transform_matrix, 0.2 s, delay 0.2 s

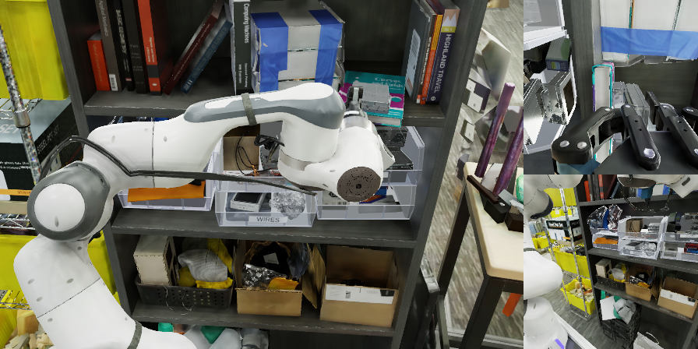R 579 -325 825, 100 1 -4, 4 -2 100, 21. Camera -408 -273 1285, 82 12 -56, 15 -99 0
matrix: -0.007 0.040 0.999 0.579 1.000 -0.016 0.008 -0.325 0.016 0.999 -0.040 0.825; gripper: 0.021

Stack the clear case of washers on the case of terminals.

matrix: -0.039 0.036 0.999 0.585 0.999 0.000 0.039 -0.326 0.002 0.999 -0.036 0.825; gripper: 0.038
